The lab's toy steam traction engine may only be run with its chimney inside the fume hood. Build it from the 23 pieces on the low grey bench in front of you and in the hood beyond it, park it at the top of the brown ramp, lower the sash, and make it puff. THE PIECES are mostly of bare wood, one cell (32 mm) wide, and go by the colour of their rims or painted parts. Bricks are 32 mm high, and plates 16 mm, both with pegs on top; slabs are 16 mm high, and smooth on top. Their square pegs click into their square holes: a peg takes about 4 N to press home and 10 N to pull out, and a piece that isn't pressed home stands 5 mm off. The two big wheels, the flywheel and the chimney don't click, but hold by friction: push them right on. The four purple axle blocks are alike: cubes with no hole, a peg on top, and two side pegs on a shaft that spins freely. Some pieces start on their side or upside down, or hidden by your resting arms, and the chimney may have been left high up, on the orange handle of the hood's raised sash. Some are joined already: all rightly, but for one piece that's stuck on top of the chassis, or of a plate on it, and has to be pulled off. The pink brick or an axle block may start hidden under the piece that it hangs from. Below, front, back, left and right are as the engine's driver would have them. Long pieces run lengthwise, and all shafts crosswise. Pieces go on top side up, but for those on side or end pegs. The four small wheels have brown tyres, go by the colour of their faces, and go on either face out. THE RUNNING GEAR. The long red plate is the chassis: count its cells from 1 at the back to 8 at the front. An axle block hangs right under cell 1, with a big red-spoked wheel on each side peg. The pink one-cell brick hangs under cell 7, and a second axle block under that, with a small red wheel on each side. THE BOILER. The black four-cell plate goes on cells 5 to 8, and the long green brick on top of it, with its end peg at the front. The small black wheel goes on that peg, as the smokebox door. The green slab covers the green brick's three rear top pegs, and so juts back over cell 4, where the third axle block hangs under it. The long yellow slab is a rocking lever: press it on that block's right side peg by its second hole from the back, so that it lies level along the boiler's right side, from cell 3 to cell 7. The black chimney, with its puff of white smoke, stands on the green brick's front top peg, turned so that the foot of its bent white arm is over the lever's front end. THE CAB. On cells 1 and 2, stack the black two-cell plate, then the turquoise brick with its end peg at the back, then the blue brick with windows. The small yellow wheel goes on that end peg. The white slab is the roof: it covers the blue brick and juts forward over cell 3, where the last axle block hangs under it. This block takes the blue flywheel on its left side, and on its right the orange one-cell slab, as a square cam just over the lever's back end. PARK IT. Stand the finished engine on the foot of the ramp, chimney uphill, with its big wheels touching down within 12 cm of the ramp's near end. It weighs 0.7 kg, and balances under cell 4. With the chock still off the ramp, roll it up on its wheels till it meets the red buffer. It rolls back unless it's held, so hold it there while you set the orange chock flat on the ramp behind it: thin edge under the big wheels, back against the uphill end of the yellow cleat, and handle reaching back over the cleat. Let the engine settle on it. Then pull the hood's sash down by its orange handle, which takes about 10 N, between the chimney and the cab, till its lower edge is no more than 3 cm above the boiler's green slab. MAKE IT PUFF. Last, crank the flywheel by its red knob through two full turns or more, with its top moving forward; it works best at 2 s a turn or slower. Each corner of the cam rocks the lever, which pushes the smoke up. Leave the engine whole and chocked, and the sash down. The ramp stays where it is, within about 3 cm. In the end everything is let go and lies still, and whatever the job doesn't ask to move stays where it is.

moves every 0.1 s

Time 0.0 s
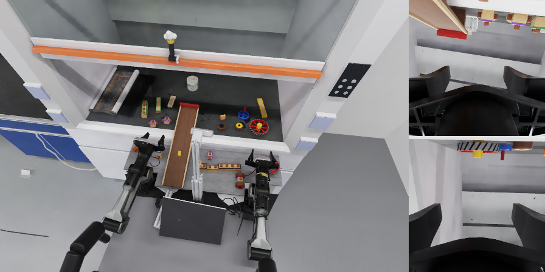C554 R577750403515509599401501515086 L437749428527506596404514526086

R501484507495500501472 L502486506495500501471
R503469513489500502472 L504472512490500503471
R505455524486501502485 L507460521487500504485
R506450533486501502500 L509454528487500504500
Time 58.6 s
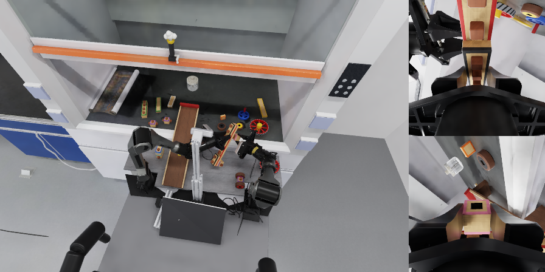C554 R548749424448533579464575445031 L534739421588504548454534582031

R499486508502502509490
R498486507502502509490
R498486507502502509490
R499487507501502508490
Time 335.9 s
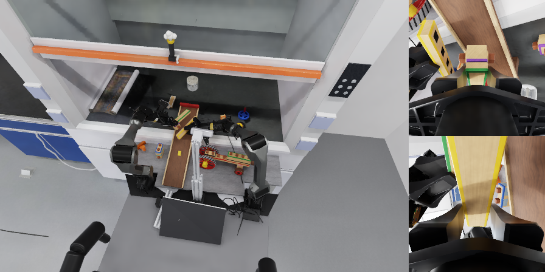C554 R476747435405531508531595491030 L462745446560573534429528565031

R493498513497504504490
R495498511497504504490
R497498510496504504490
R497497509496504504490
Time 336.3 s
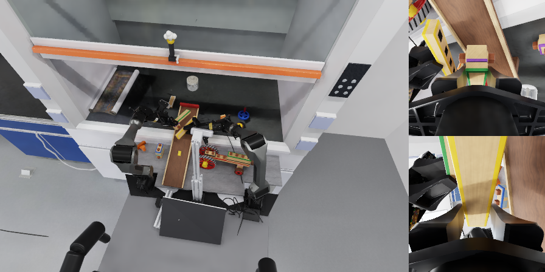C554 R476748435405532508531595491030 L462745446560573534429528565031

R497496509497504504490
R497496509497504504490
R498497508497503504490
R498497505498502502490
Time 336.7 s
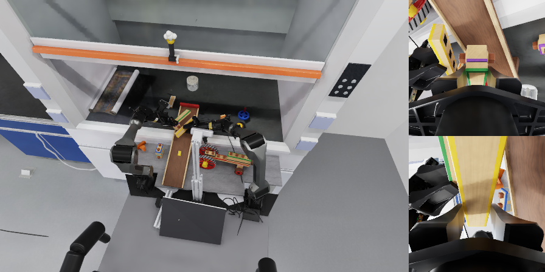C554 R475747437405529510528595488030 L462745446560573534429528565031

R499498502
hold
hold
hold
R498498501
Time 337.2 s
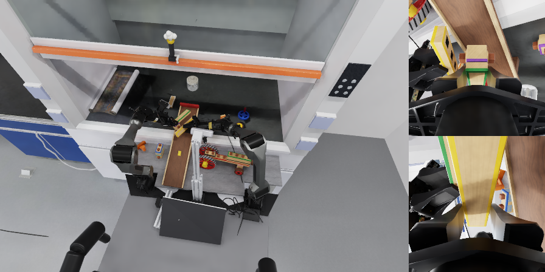C554 R475747438405529510528595488031 L462745446560573534429528565031

R495497502
R494496503499499500490
R495499503
R497502502
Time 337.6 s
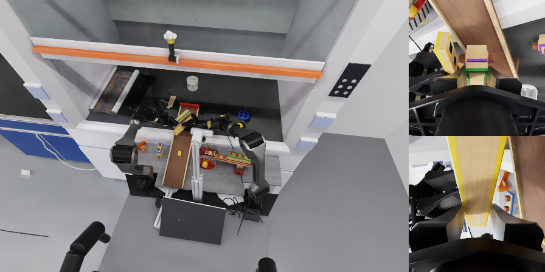C554 R473745439404528510526596486031 L462745446560573534429528565031

R499505501
R499505500
R500504500
R500503499
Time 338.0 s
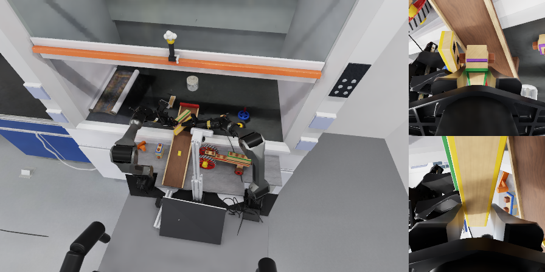C554 R473746440404528510526595486031 L462745446560573534429528565031

R500502498
R500502498
R500502498
R500502498
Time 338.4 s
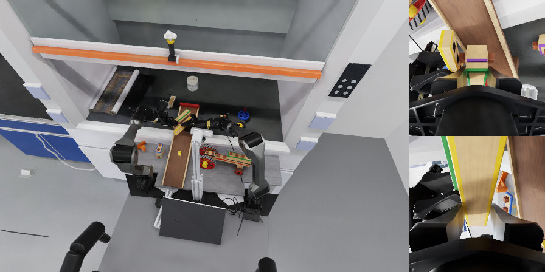C554 R473746440405528510527595486031 L462745446560573534429528565031

hold
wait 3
R500501501
R500502501
R500502502
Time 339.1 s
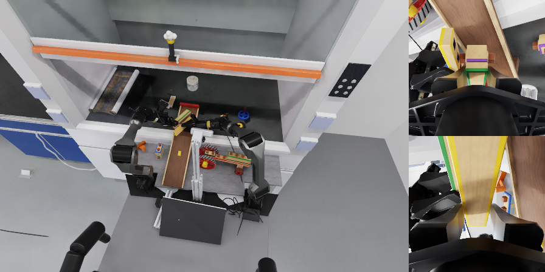C554 R473747440405529509528595486031 L462745446560573534429528565031

R500501502
R500500502
R500500502
R500500502
R500501503
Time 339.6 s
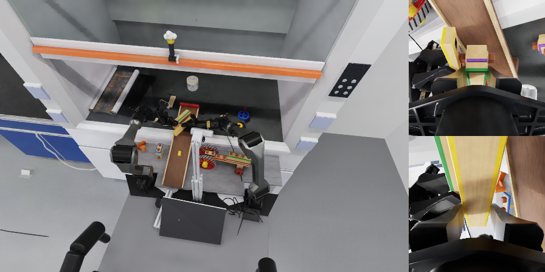C554 R472747440405529509528595486031 L462745446560573534429528565031

R500501503
R499501503
R499501503
R499501503
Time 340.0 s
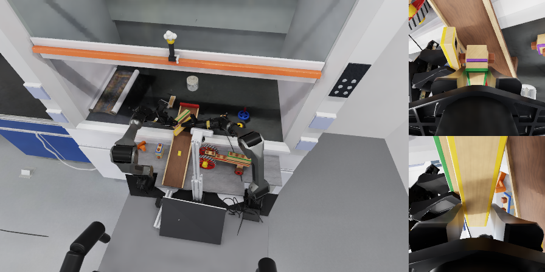C554 R472748440405529509527595486031 L461745447559573535429528564031

R498501503
R498501503
R498501503
R499501503
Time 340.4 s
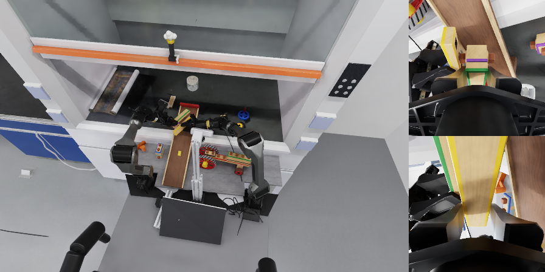C554 R472748441405529509527595487031 L461745447559573535428527564031

R499501503 L501500498
R499501502
R499501502
R500501502
R500501503
R500501502
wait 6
R503499499
R505498496
R505498496
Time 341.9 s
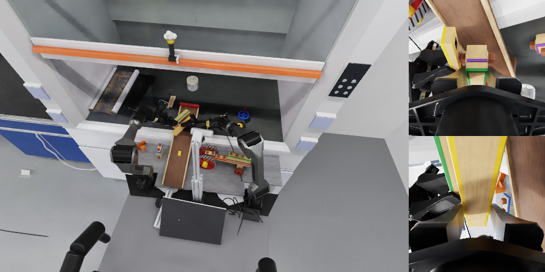C554 R472748441405529509528595487031 L461745447559573535428527564031

R507497494
R508496493 L500498501
R509495493 L500498502
R509494494 L499498504
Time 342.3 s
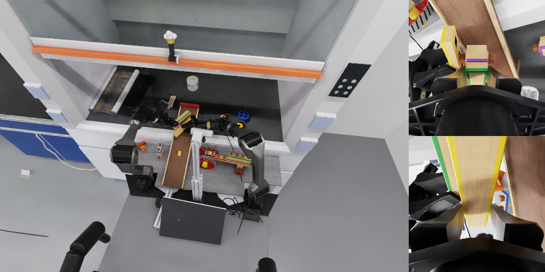C554 R473749439405530509528595486031 L462745446560573533430529565031

R509493494 L498498505
R508492495 L497499505
R507491496 L497499505
R505490496 L497499504
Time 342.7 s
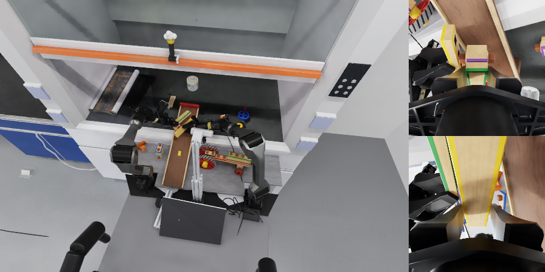C554 R474749439405530510529595485031 L462745446560573533430529565031

R505491496 L497499504
R504491496 L497500504
R504491496 L498500503
R503492496 L499500502
R502495496
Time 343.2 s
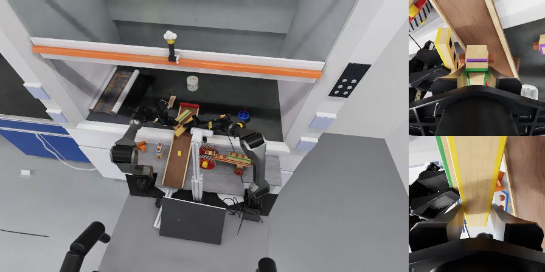C554 R475747439405529510528595486031 L462745446560572534429528565031

R500498496
R500499497
hold
hold
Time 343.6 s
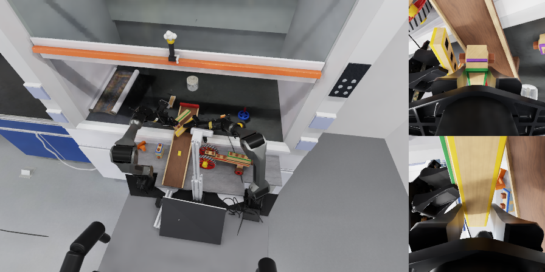C554 R475746438405529509527595487031 L462745446560572534429528565031

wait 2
R500496502
R500492505
R500492505
R500493504
R499498503
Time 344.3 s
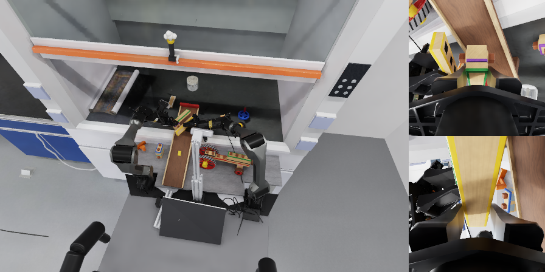C554 R475745439405529509528595487031 L462745446560572534429528565031

R497500503
R496501504
R495503504
R494504504
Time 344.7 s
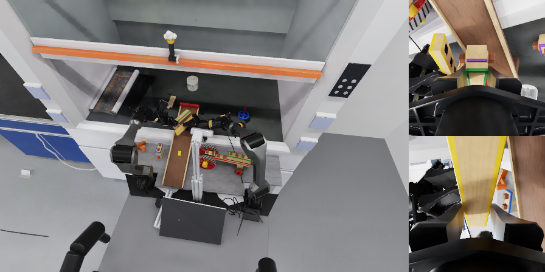C554 R475745439405529509528595487031 L462745446560572534429528565031

R493506504
R494506504
R495505504
R495503504
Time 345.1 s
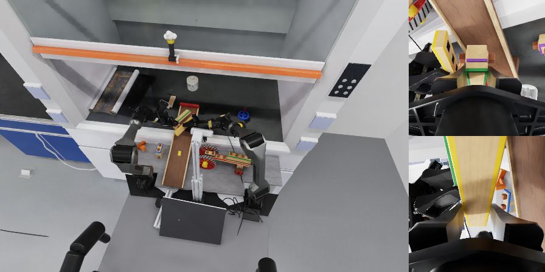C554 R475746439405529508528595487031 L462745446560572534429528565031

R495502504
R496502504
R497502503
R498502503
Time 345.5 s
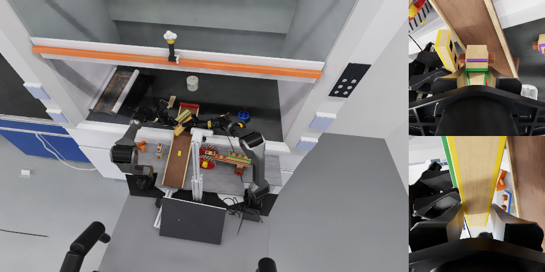C554 R474746439405529509528595487031 L462745446560572534429528565031

R499501502
hold
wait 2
R499500500
R499501501499501501490
